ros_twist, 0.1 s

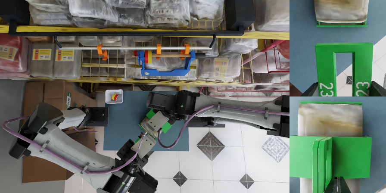R -4 -67 105, -24 23 -94, 66 75 1, 0. L -137 37 156, 16 -14 -98, -66 -75 0, 46. Camera 0 -4 775, 13 2 -99, 1 -100 -2

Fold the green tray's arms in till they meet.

right_twist: {linear: {x: 0.056, y: 0.062, z: 0.027}, angular: {x: -0.03, y: 0.02, z: 0.02}}
right_gripper: {position: 0.000}
left_twist: {linear: {x: 0.000, y: 0.000, z: 0.000}, angular: {x: 0.00, y: 0.00, z: 0.00}}
left_gripper: {position: 0.000}
